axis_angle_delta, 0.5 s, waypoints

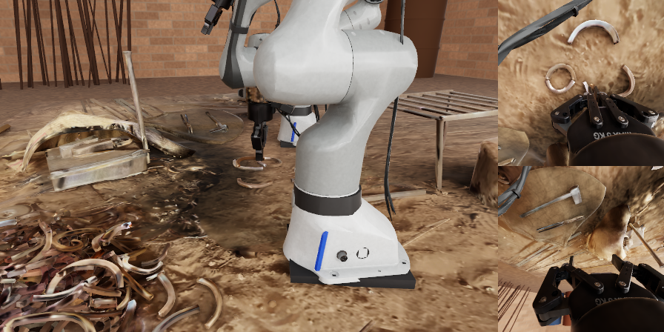R 354 -431 406, 50 1 -86, -2 100 0, 88. L 130 -38 52, 1 0 -100, 17 99 0, 9. Camera 98 936 383, 6 -94 -35, -100 -6 0

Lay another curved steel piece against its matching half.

left position: -2.1 4.7 -0.4; rotation: -0.01 0.00 -1.00 45.4; gripper: 0.0
